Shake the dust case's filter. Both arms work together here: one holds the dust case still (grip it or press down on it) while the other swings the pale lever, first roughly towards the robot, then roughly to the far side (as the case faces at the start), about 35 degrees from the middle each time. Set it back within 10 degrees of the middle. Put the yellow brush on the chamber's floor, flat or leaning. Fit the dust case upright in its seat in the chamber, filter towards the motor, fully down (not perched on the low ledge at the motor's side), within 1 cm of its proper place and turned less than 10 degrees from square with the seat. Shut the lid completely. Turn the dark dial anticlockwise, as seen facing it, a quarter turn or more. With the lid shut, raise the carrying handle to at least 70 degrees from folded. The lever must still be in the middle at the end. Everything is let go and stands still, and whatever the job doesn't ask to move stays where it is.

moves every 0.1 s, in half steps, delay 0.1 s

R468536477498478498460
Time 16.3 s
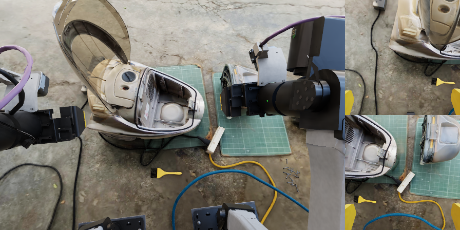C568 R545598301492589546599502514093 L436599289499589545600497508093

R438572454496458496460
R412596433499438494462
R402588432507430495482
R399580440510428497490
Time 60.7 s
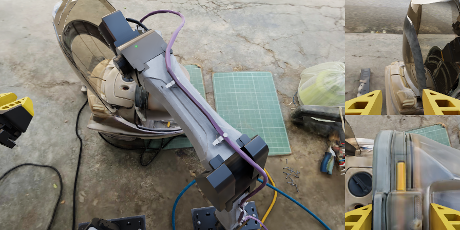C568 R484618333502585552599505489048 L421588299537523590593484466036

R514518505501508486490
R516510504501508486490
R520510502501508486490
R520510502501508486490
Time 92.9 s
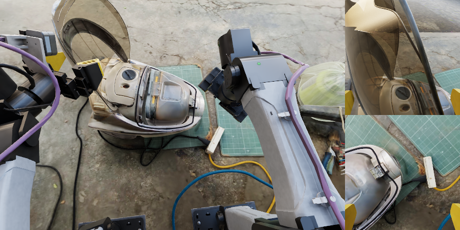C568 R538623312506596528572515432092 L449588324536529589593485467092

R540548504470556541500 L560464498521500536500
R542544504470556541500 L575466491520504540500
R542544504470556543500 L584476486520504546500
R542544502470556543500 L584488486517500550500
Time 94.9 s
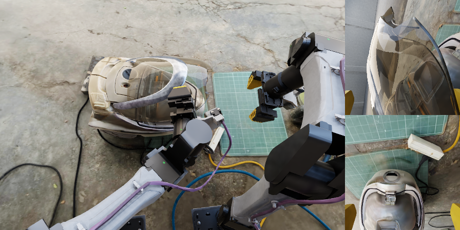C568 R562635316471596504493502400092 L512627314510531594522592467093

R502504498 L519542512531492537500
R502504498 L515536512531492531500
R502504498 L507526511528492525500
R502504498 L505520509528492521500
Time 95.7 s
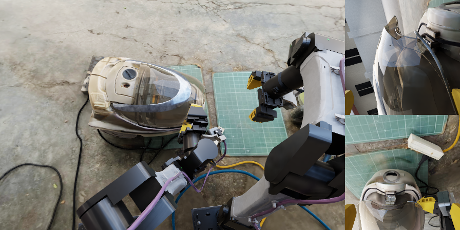C568 R562635316471595504493502400092 L516653314499523597479595478093

L496504504500490504500
L495508506489488505500
L493516505471482505500
L493516505459478504500
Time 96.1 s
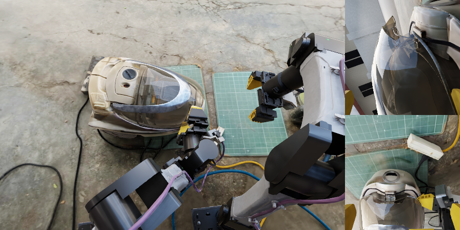C568 R562636316470595503493501400092 L515656314497527596474593474093

L492510495458478502500
L487510485458478502500
L487510465468482501500
L491508447478486500500
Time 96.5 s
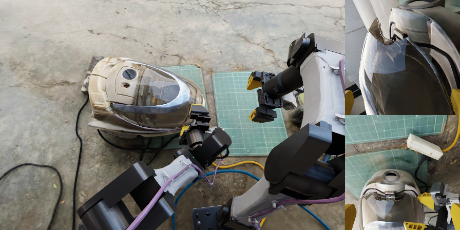C568 R562636316470595503492501400092 L515659314486547587475584451093

L497496427488490499500
L504482420494492495500
L497476445501492494500
L485478472504490496500
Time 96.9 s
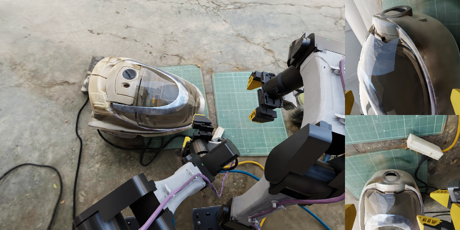C568 R562636316470595503492501400092 L518660303488553584476580445093

L477486494506488501500
L474490499504488504500
L478490502506490505500
L480488502506492503500
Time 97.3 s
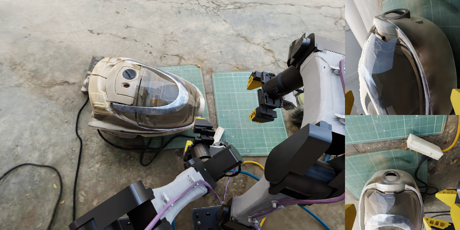C568 R562636316470595503492501400092 L518660300487554583478580445093

L485488505506494501500
L490490503
L494492503
L496496502
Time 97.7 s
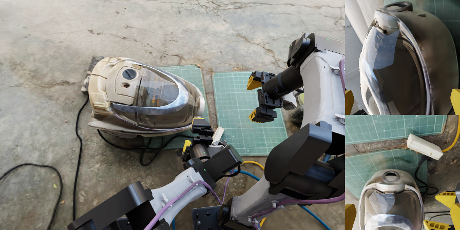C568 R562636316470595503492501400092 L517658300485552584478581446093

hold
hold
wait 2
L491464491491500489500
L482426482484498476500
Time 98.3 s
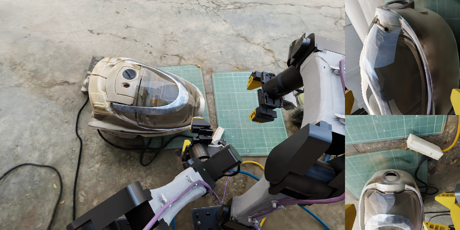C568 R562636316470595503492501400092 L516658301484552584479581446093

L474398473477498464500
L475392469472500457500
L462414478464502454500
L449434489458504454500
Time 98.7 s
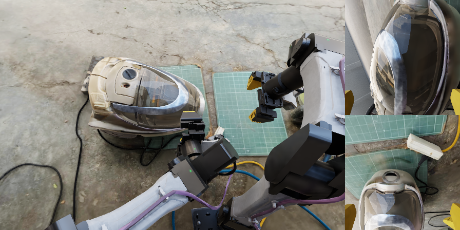C568 R562636316470595503492501400092 L509640298491558581496581442093

L423454503453506449500
L417462510453510443500
L418462514454516439500
L428460515456522435500
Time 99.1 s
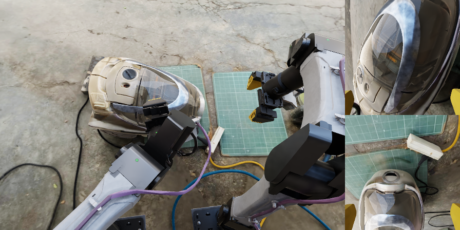C568 R562636316470595503492501400092 L489630301500572569522568430093

R465504513 L442456520458528432500
R431506523 L452454521463530430500
R404510535 L469462531466532432500
R387506543 L482478540468534435500
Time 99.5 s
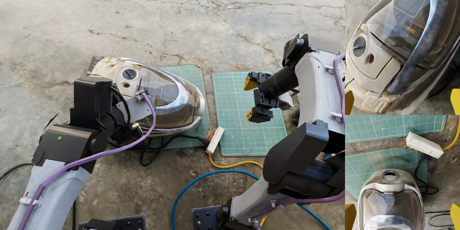C568 R557637317470596502493500400092 L468622307519580557544545423093

R389504545 L495492554472532439500
R393504546504506500500 L500494562477530444500
R393508546504508500500 L505494571481526446500
R391508548502508502500 L505494577483522448500
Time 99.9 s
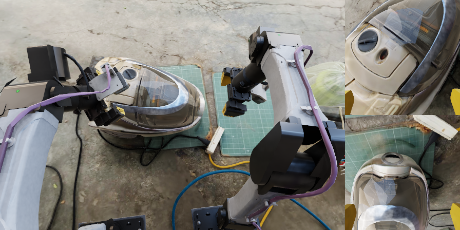C568 R540639322471596501496499400092 L458622317539581544550522416093

R395506550504508500500 L500496578483518448500
R398500552508508501500 L498500580483516448500
R411502548510508501500 L496502578481514448500
R422504543510508501500 L495504576479512448500
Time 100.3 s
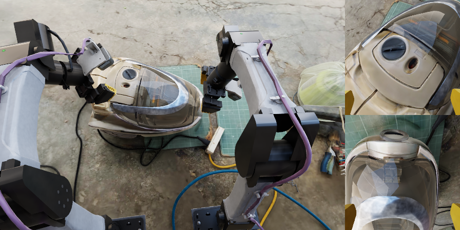C568 R524643326472596498496497400092 L452621332553576538551508414093

R436510536510508501500 L510504543484512456500
R443514533510506501500 L523506508487510465500
R445518531510506503500 L536502483489510471500
R445524525508504503500 L535496491496510476500
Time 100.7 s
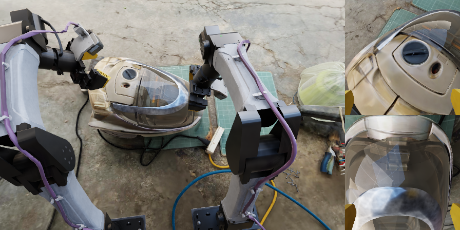C568 R514647330471596501494499400092 L449623340562571533551496414093

R458520518 L530496497498510480500
R471512511 L528496499500510480500
R481502508 L526498503500508482500
R485498507 L520500506501506486500
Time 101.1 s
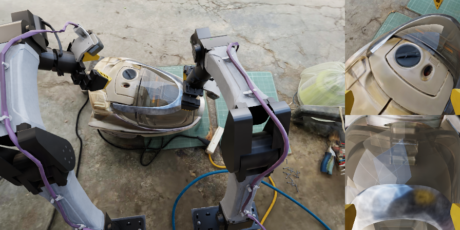C568 R511649332471596502492500400092 L451622339566569531548493413093

R485498505 L514504505501504490500
R488498503 L508500505501502494500
R490498501 L504498502
R496498502
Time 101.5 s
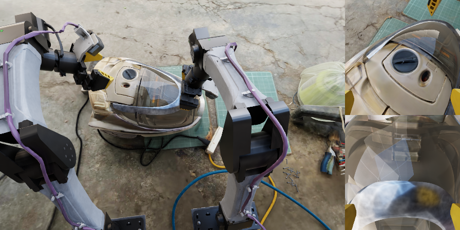C568 R509649332471596503492501400092 L452622340569566530547491412093

hold
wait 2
R500502500
R502506498
R502508498
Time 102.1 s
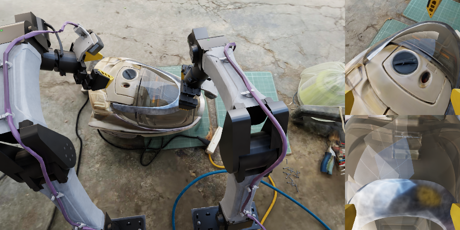C568 R509649332471596503492501400092 L452622340570565530547491412093

R502508498
R502506498
R502508500
R504508498
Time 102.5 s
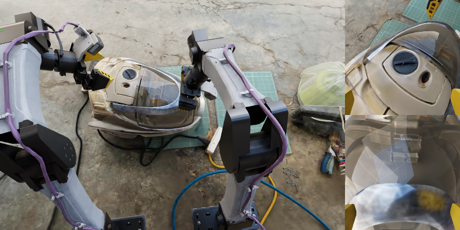C568 R509651332471596503492501400092 L452622340570565530547491412093

R504506500
R504506498
R504508496
R505510494
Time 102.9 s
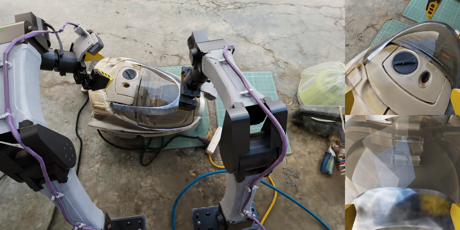C568 R509652332471596504492502400092 L452622340570565530547491412093

R505508492
R505508492
R505510494
R505508494
R505508494
R505508494
R505510494
R505510494
R505510494
R505510494
R505510494
R505510494
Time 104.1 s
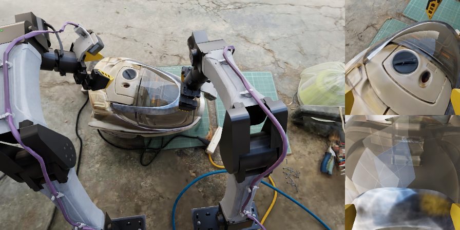C568 R509652332471596504492502400092 L452622340569566530547491412093

R505510494
R505510494
R505510494 L514512505497502506464
R505510494 L525524508493502513464
R505510494 L535532513490502519481
R505510494 L534540517490500521500
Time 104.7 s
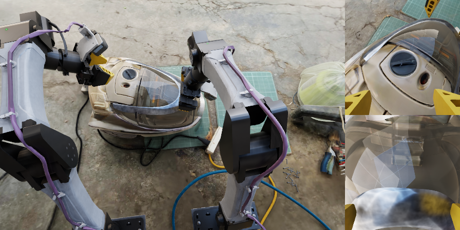C568 R509652332471596504492502400092 L455623340568568527545491411057

R505510494 L528542523490498523500
R505510494 L522540526492496523500
R505510494 L517536528494496523500
R505510494 L515526528496496522500
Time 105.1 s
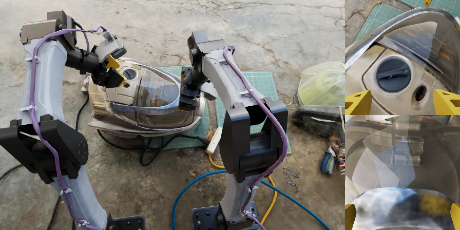C568 R509652332471596504492502400092 L462631340561577519544487411057

R505510494 L509516527500496520500
R505510494 L500506522503496514500
R505510494 L496508518501496510500
R505510494 L496508516501496508500
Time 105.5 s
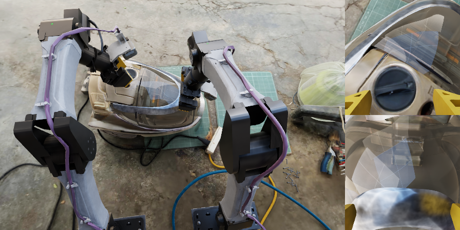C568 R509652332471596504492502400092 L465634342555582516544489411057

R505510494 L497508514501496506500
R505510494 L499510510
R505510494 L501510512
R505510494 L499514512
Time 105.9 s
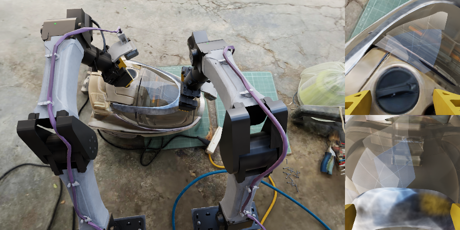C568 R509652332471596504492502400092 L465636343553584516545488411057

R505510494 L499514512504496500500
R505510494 L499508512506496501500
R505510494 L499502510506496501500
R505510494 L499502510
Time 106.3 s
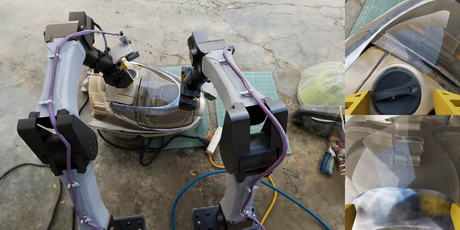C568 R509652332471596504492502400092 L466638343553584516545488411057

R505510494 L497502510
R505510494 L497502510
R505510494 L497502510
R505510494 L499502510
R505510494 L497502508
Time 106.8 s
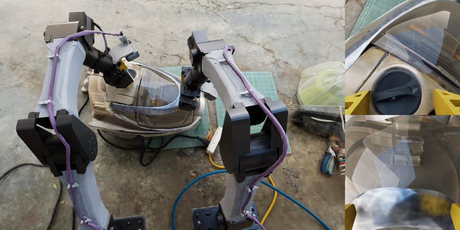C568 R509652332471596504492502400092 L466638343553583516545489412057

R505510494 L497502508504498502494
R505510494 L497500508504498502494
R505510494 L497500506502498502488
R505510494 L500500504502500500488
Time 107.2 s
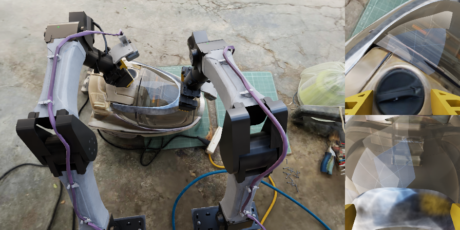C568 R509652332471596504492502400092 L465638344552584517546490412049

R505510494 L500498502500500500488
R505510494 L500498500500500500488
R505510492 L500498500500500500494
R507510495 L500498502500500500494
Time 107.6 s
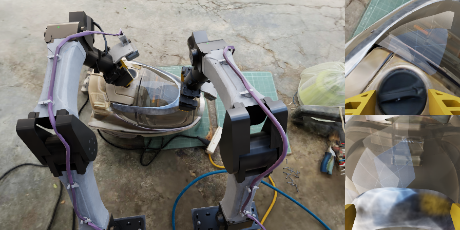C568 R509652332471596504492502400092 L465638344552584518546490412046

R505510494 L500498502500500500494
R505510494 L500498502500500500504
R507510495
R505510494
R505510494 L500498502502490502500
R505510492 L500498502501480506500
R505510492 L500498500499470508500
R507510495 L500498502501464510500
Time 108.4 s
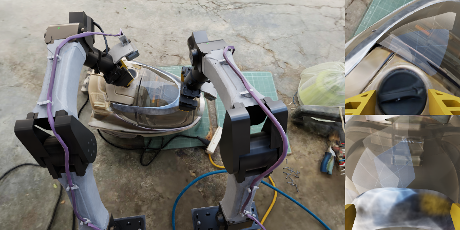C568 R509652332471595504492502400092 L465638344551584520549491413046

R505510494 L500498502501458512500
R505510492 L500498502501454512500
R505510492 L500498502501450512500
R507512493 L498498502501448512500
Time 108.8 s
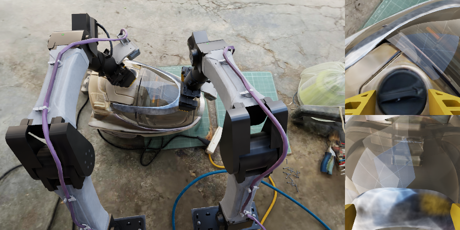C568 R509652332471595504492502400092 L465638344542586529565494424046

R505510494 L498498500501444512500
R505510494 L498500500501442510500
R505510494 L498500498503440510500
R507510495 L498500498503440510500
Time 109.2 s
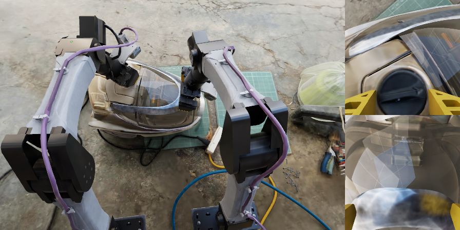C568 R509652332471595504492502400092 L465638345529588537582498443046

R505512494 L498500498503438510500
R505512492 L498500498505438509500
R507512493 L498500496507438509500
R507512493 L498500496509438509500
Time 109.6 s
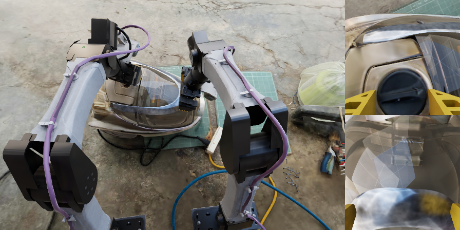C568 R509652332471595504492502400092 L465638345512589544595503469046

R505512494 L496498496509438509500
R505512494 L496498496509438509500
R505512494 L496498496511438511500
R507512495 L497498494511440511500
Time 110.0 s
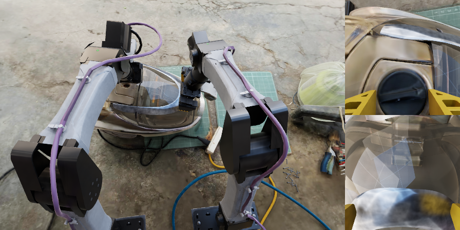C568 R509652332471595505492502400092 L465638345494588547600507500046

R507512495 L499498494511440511500
R507512495 L499498494511442511500
R505512494 L499498494509444513500
R505512494 L499498494509446513500
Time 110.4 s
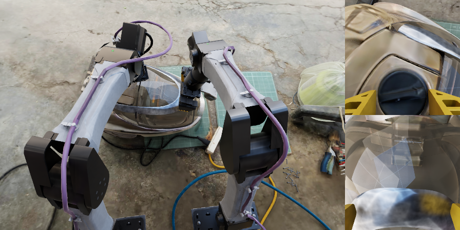C568 R509652332471595505492502400092 L464638345476585547595510529046

R507512493 L499498494511448515500
R507512493 L499498492511450515500
R507512495 L499498492510452517500
R505512492 L499498492510454517500
